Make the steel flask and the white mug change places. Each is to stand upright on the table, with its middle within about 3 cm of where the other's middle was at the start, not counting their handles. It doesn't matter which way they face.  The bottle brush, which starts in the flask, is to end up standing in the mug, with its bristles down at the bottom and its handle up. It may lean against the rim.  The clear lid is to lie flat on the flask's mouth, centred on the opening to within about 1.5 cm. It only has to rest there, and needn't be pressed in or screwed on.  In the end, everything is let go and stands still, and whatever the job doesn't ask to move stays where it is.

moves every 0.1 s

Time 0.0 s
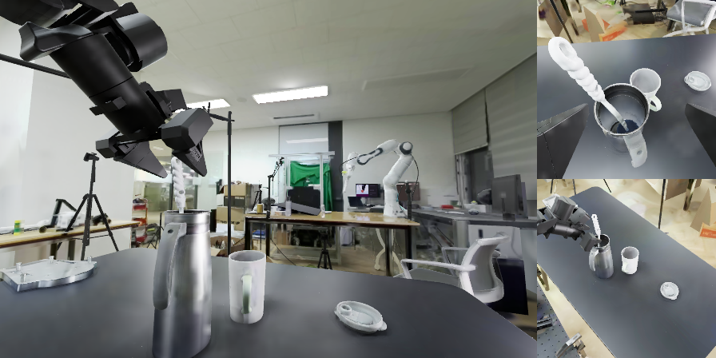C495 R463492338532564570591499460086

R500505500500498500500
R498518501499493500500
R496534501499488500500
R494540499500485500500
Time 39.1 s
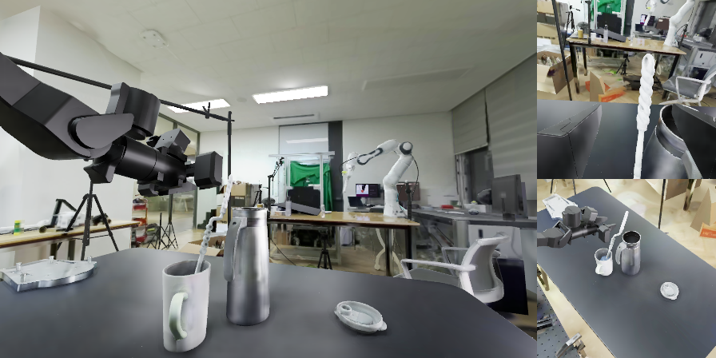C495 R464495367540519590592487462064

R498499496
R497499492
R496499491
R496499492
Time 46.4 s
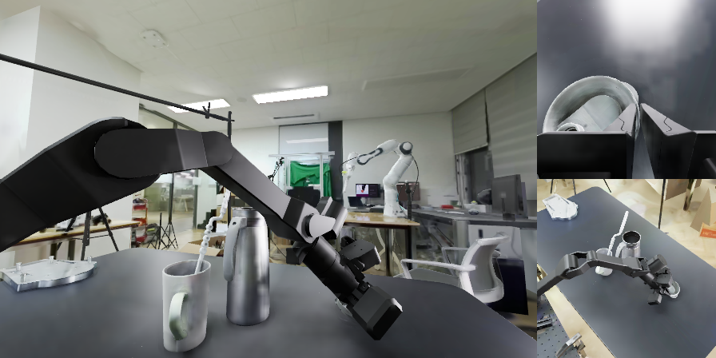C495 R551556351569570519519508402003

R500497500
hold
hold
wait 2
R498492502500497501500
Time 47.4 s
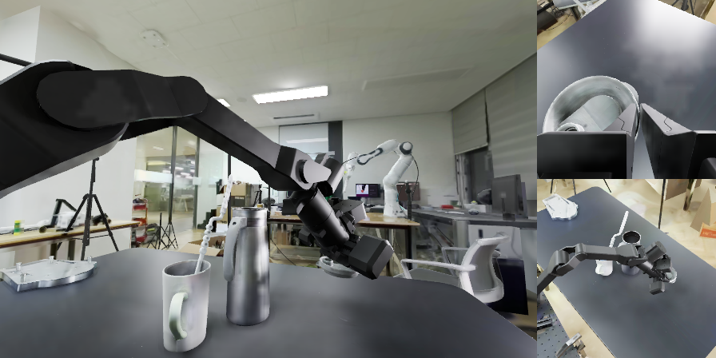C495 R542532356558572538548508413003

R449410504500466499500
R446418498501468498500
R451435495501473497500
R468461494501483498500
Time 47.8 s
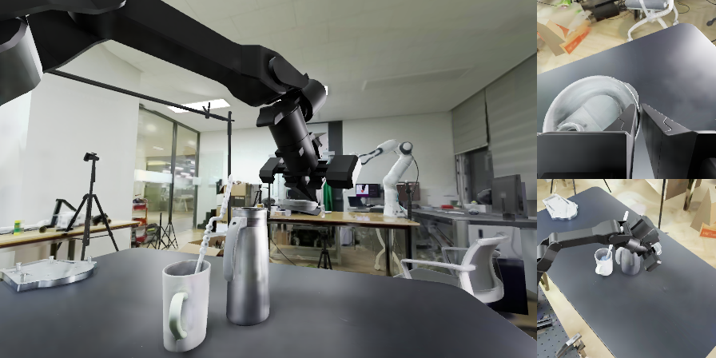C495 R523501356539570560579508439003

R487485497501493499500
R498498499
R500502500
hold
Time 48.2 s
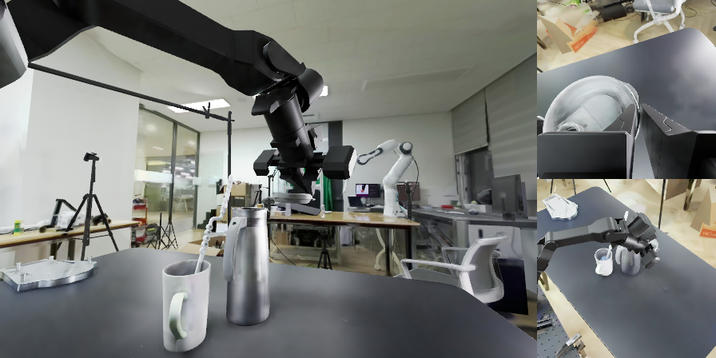C495 R521499356538569561581508442003

hold
R478499513499490500500
R436497534498470500500
R422495539499463500500
R453495521501478500500
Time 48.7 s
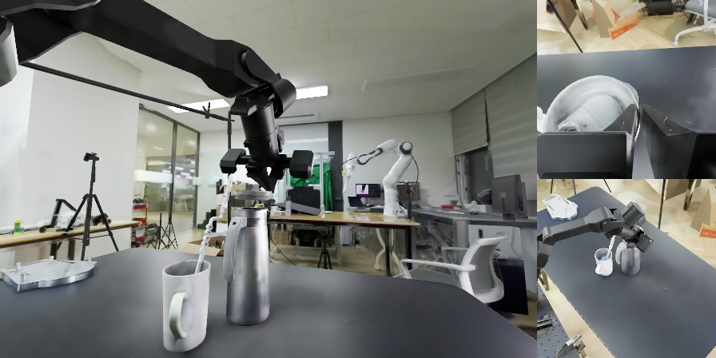C495 R500498367514570570596508473003

R490499503501495500500
R503500498
hold
hold
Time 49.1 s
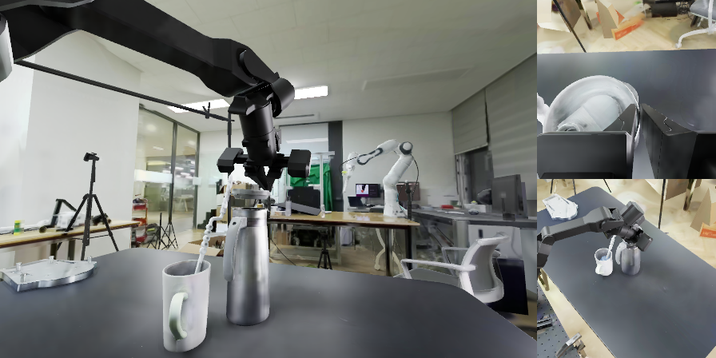C495 R500497367514569571596507474003

hold
hold
R500505500
R500510500
R500513501
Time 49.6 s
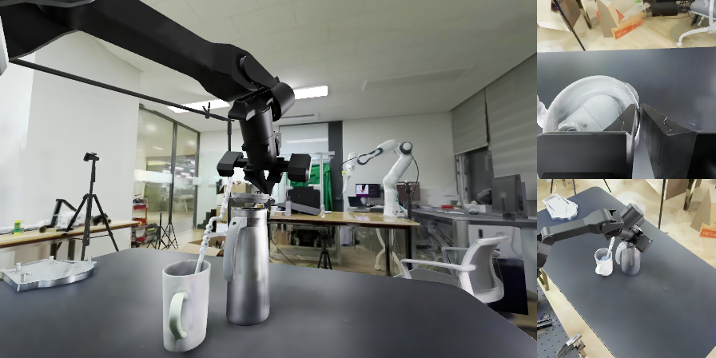C495 R500500367514570570596508474003

R500510500
R500509500
R500505500
R500502500500500500519
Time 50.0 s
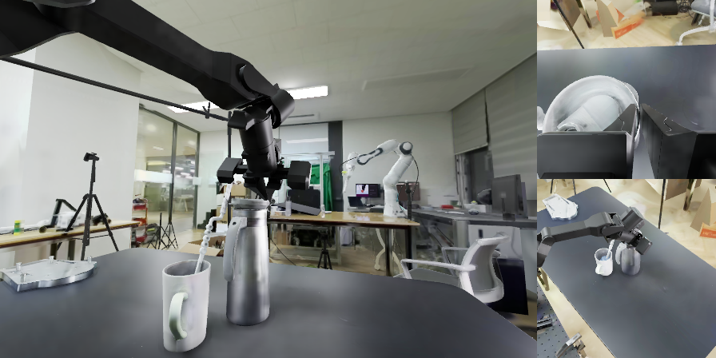C495 R500503367514569571596508474006

R500500500500500500519
R500500500500500500512
hold
hold
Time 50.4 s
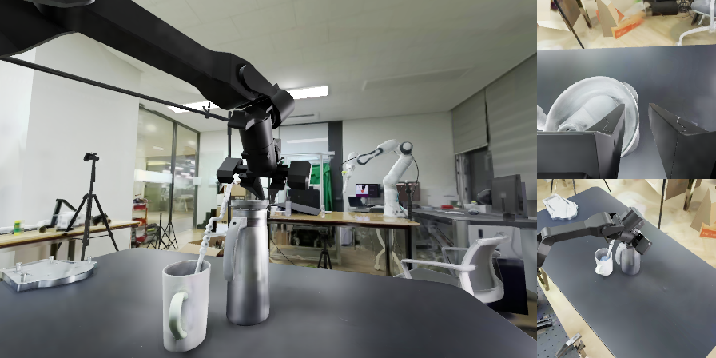C495 R500503367514570571596508474021

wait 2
R500494499
R500488498
R500485497
R499486497
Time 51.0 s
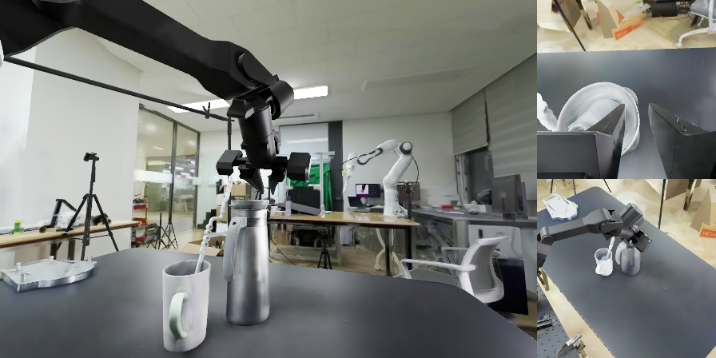C495 R499498366514569571596508474021

R499487498
R500492499
R500498500
hold
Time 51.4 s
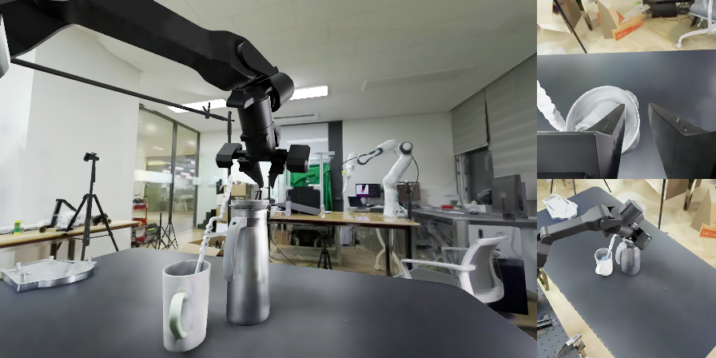C495 R499495366514569571596508474021

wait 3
R495496493
R484487476
R475482462
R477485466
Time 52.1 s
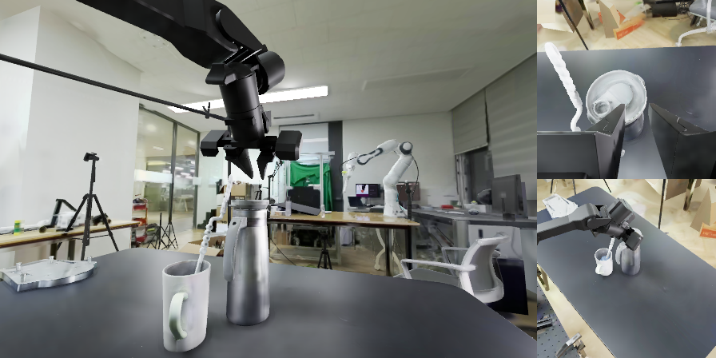C495 R493490356514569571596508474021

R488494483
R497499496
hold
hold
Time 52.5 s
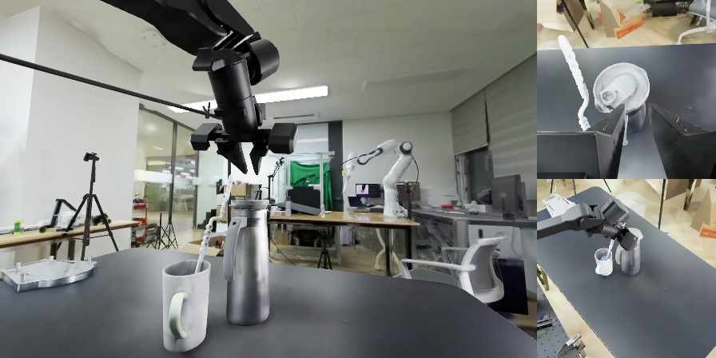C495 R491489353514569571596508474021

hold
hold
hold
hold
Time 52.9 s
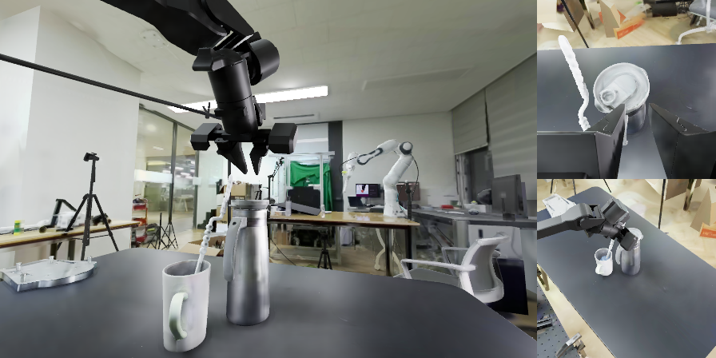C495 R491489353514569571596508474021

hold
hold
hold
hold
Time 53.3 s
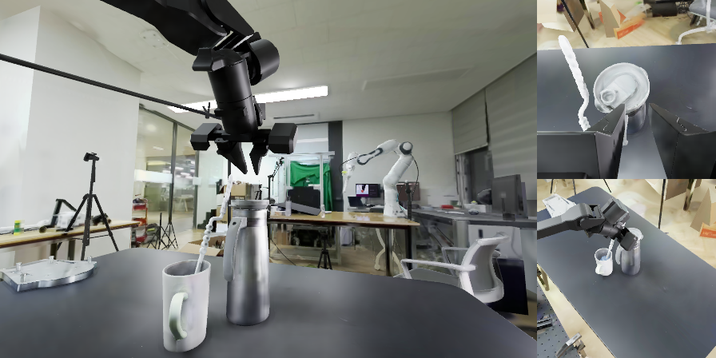C495 R491489353514569571596508474021

hold
hold
hold
hold
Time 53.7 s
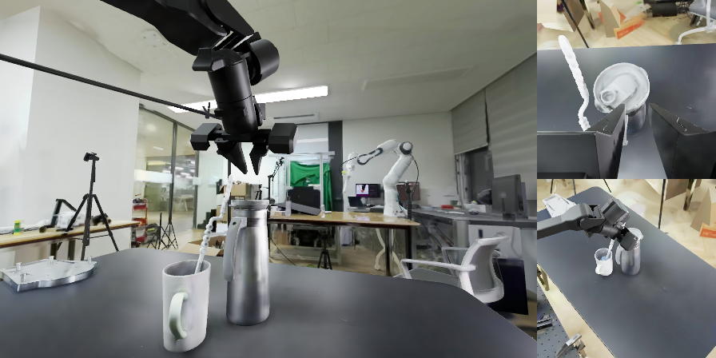C495 R491489353514569571596508474021

done
